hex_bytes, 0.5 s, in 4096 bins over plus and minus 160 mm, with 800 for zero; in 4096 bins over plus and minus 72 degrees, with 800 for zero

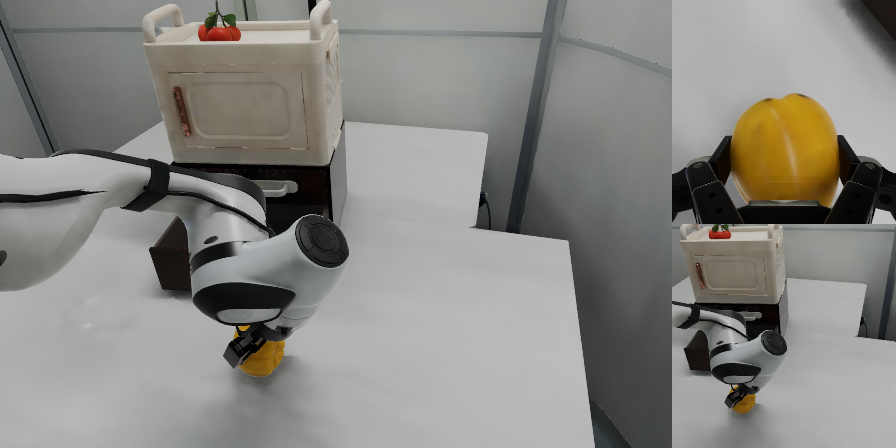R -163 612 552, -38 86 34, 65 -1 76, 77. Camera 662, -3 56 83, 100 5 0

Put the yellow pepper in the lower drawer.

D1EA545A56FA8059B596D
